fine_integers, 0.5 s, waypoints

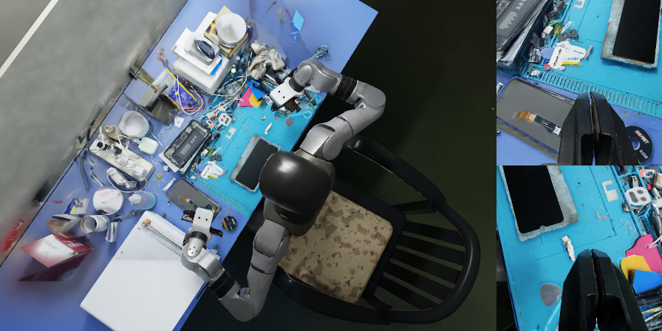R 152 -210 118, 28 63 -73, 92 -39 2, 0. L 188 144 120, 17 -74 -65, -98 -20 -2, 0. Camera 96 91 1228, 4 -10 -99, -89 -46 1
15223,-21004,11762,-21621,-14486,-8696,0,18800,14370,12023,19078,-15670,8960,0

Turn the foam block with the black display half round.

11431,-16621,5921,-18508,-18044,-6586,0,16335,7460,5847,15118,-19198,6430,0
